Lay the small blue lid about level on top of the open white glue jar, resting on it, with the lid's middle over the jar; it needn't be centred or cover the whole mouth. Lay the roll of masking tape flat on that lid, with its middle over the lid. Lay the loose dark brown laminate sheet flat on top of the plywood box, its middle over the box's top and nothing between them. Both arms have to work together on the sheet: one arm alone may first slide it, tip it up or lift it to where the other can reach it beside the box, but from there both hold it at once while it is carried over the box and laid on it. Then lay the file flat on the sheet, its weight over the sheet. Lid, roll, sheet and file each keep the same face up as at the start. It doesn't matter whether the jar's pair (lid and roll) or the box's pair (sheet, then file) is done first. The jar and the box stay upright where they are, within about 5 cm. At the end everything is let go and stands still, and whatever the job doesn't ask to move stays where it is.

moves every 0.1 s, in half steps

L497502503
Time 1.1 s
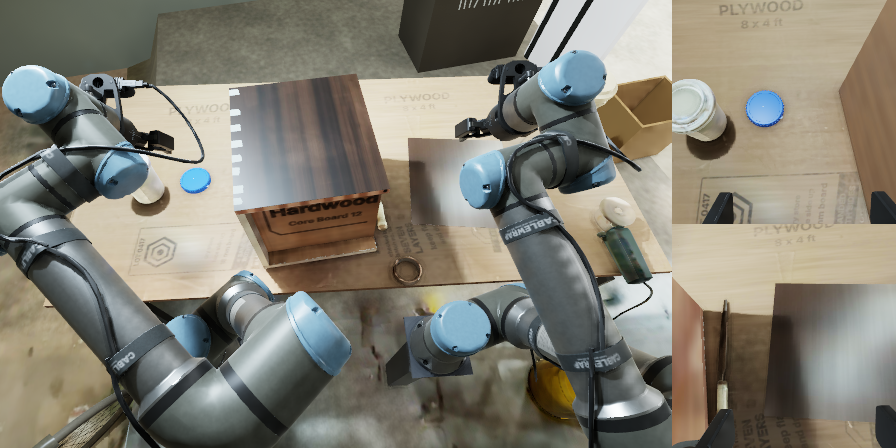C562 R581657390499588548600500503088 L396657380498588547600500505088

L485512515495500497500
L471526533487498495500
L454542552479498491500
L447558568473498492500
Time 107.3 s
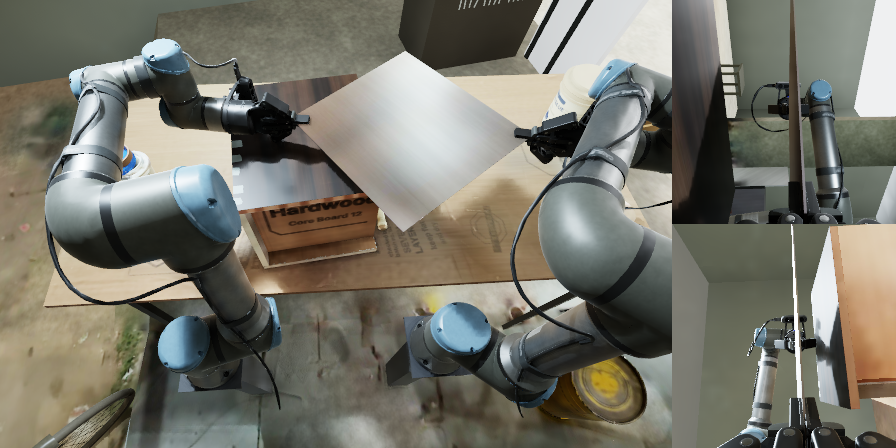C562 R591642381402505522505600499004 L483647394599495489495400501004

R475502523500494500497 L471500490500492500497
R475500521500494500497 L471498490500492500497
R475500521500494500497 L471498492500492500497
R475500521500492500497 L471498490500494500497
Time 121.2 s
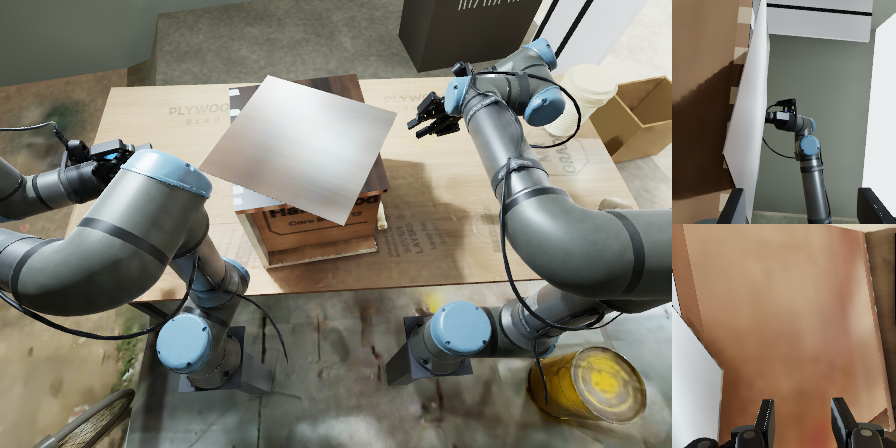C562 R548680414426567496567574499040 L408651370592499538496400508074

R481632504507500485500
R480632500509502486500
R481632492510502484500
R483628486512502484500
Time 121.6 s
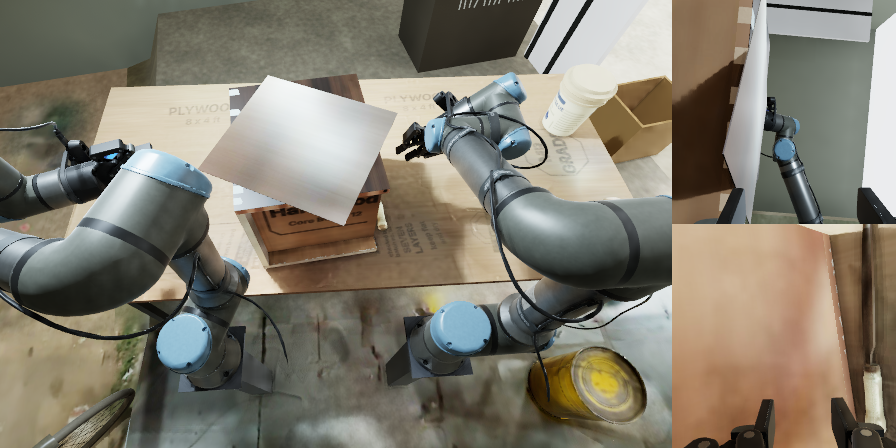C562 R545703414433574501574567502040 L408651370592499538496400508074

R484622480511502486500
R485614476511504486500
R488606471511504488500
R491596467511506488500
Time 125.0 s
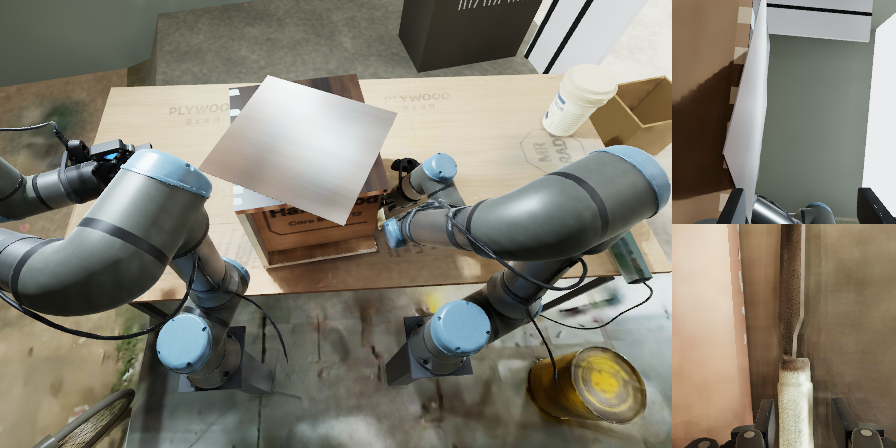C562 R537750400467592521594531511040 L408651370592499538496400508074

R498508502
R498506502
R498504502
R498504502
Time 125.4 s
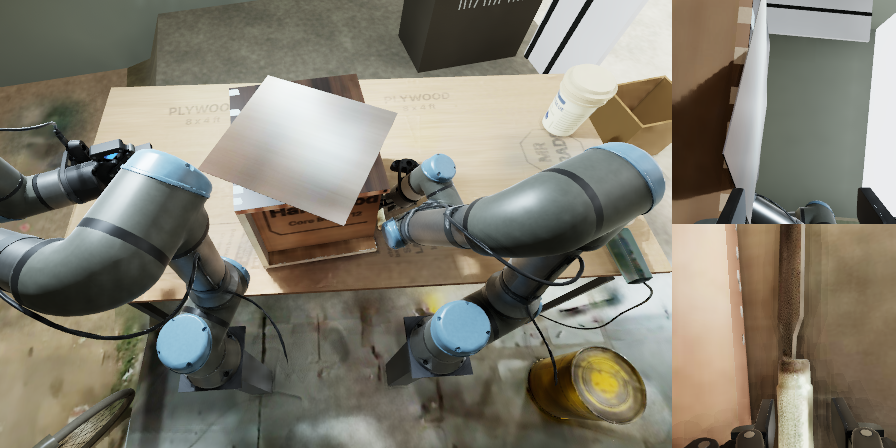C562 R537751401467592521595531511040 L408651370592499538496400508074

R498504502
R498506502
R496506501
R496506501
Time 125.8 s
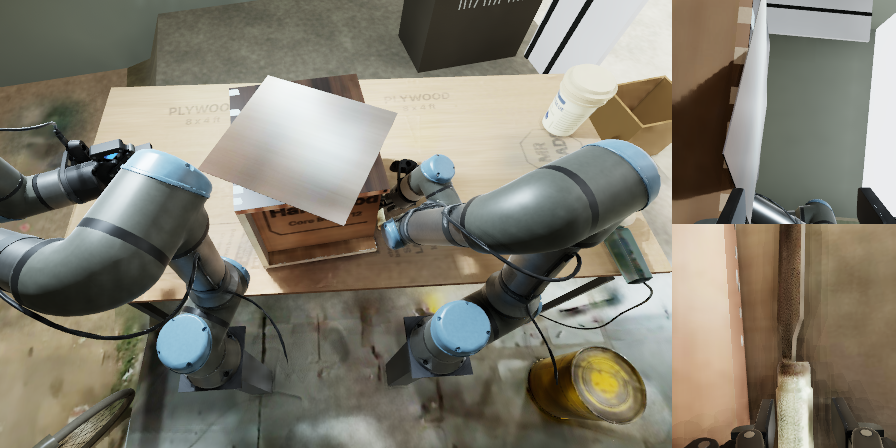C562 R537752401467592521594531511040 L408651370592499538496400508074

R496504499
R498506500
R498506500
R498504502
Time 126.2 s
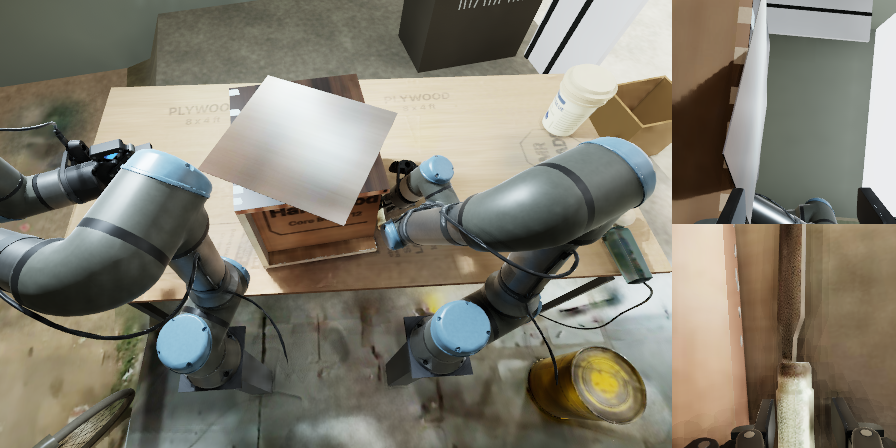C562 R536753401467592521594531511040 L408651370592499538496400508074

hold
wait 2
R502500500503500497500
R506500501503498495500
R512500501508498490495
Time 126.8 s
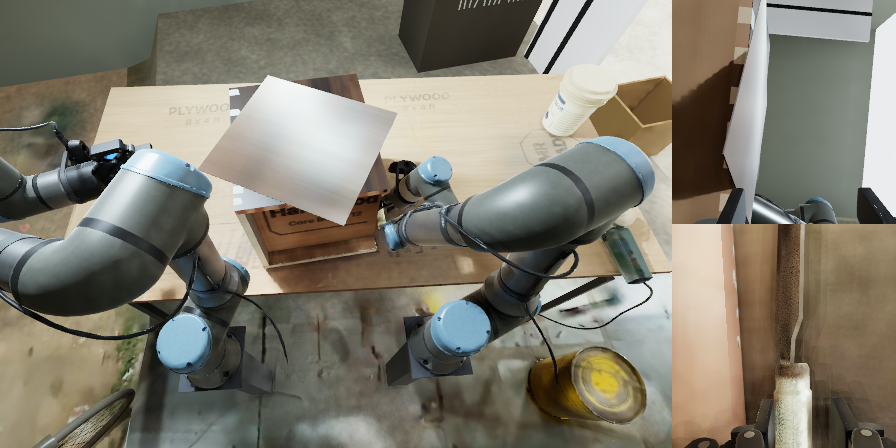C562 R537753401470593522595529511039 L408651370592499538496400508074

R516500501509496488495
R510500500508498491495
R510500502506498491500
R510500502506498491500
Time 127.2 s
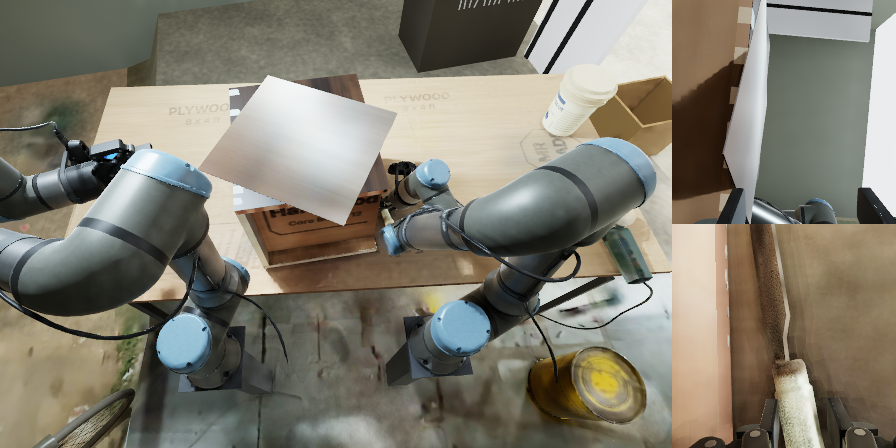C562 R539753401475593526597522514034 L408651370592499538496400508074

R512502503506496489500
R510502500504496493500
R508500500503496495500
R508500500505498495500
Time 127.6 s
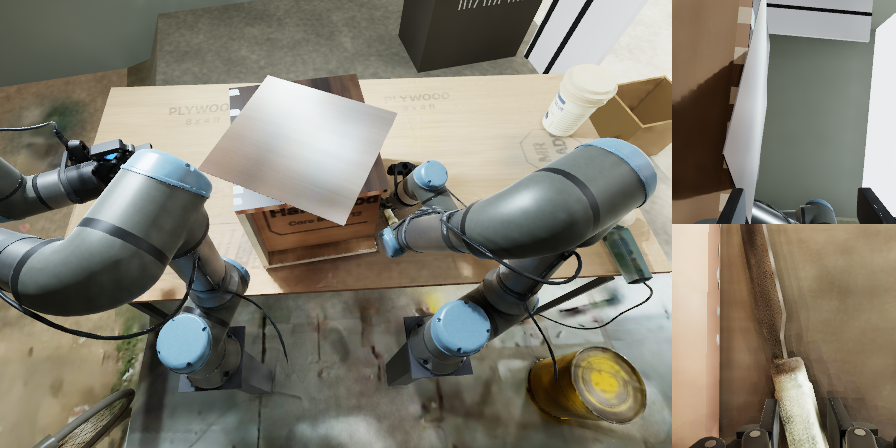C562 R541754402479594528597517517034 L408651370592499538496400508074

R508500500506498493500
R508500500506498493500
R508498502503498495500
R506500499
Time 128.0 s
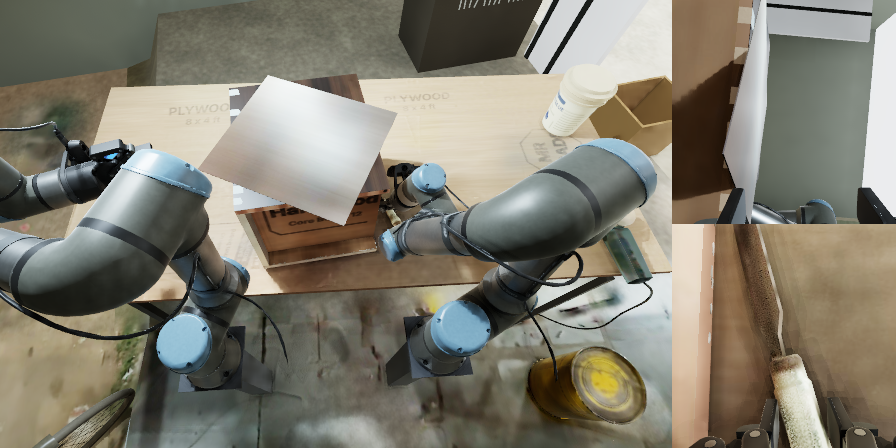C562 R542754402482594530598513518034 L408651370592499538496400508074

R504500501502500498500
R504500501503500497500
R506500501505498495500
R506500501505498495500
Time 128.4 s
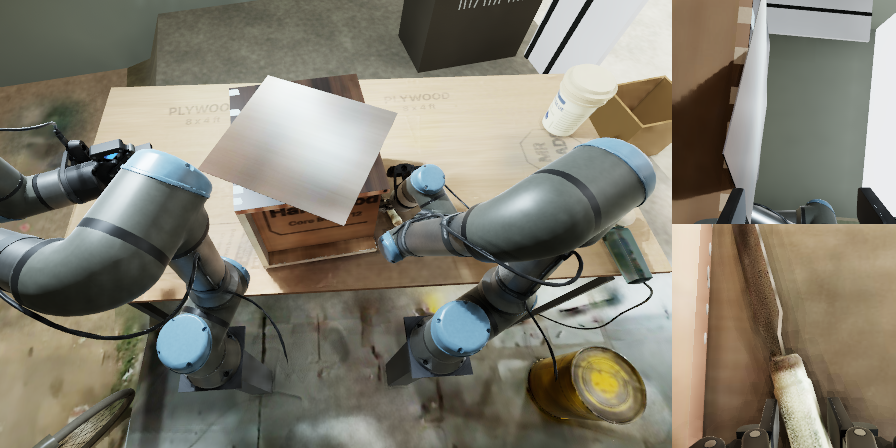C562 R543754402484593532598510519034 L408651370592499538496400508074

R506500499505498497500
R504498501503498497500
R504500499
R504498501503498497500
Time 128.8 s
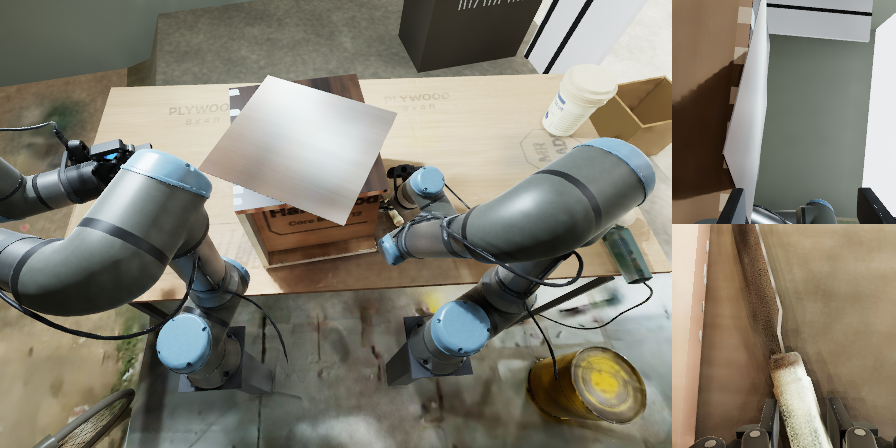C562 R544754402486593533598508520034 L408651370592499538496400508074

R504500501
R506500501505498497500
R506500501505498497500
R504500499
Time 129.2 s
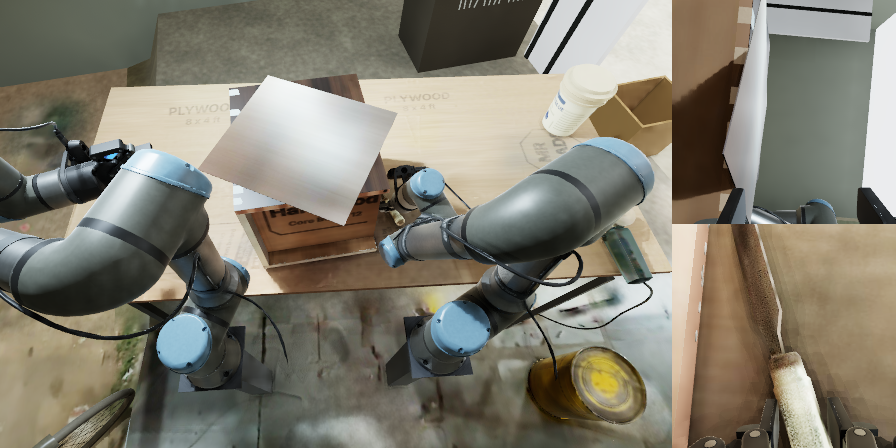C562 R545754402487593536598506521034 L408651370592499538496400508074

hold
hold
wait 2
R496500507500486498500
R491500514500476498500
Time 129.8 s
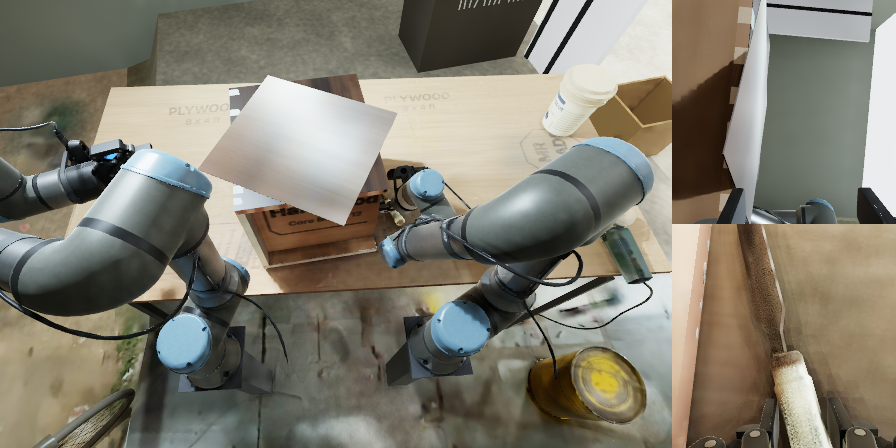C562 R544754403486593535597505525034 L408651370592499538496400508074

R490500516501472496500
R496500509500486498466
R500500502500494498466
R500502500500500500467
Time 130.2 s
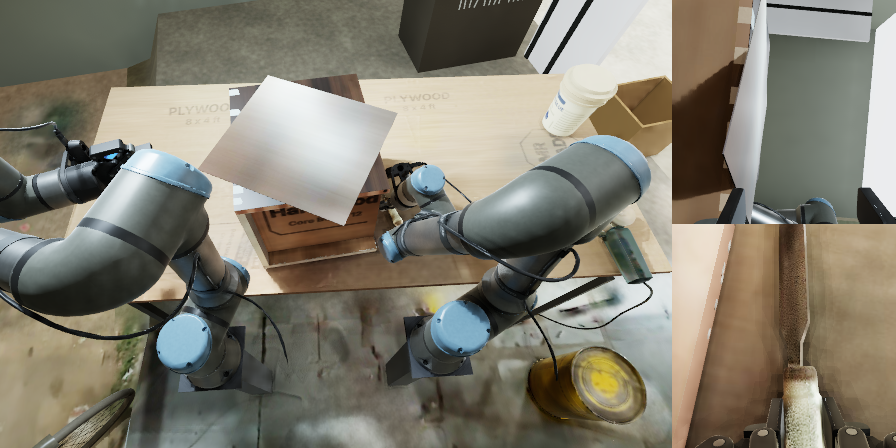C562 R543754404484593534594503534027 L408651370592499538496400508074

R500502500500500500473
R500502500500500500473
R502502500498500500473
hold
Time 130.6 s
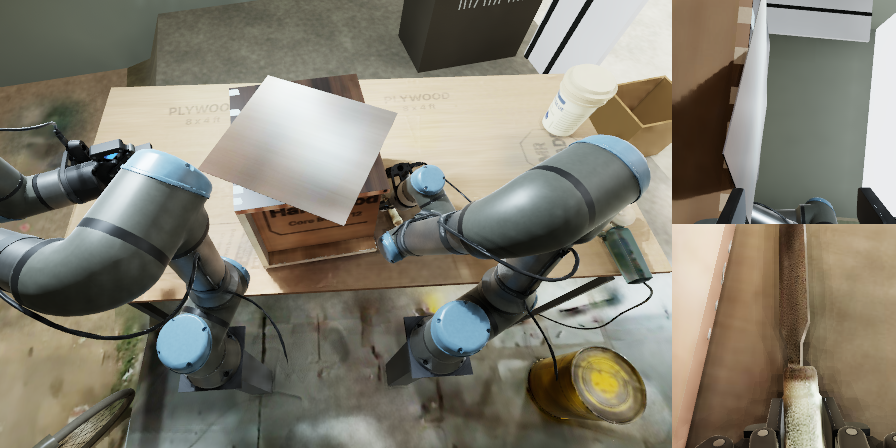C562 R543754404484593534594503534027 L408651370592499538496400508074

hold
hold
hold
R506472499500508500490
R513442499500516500490
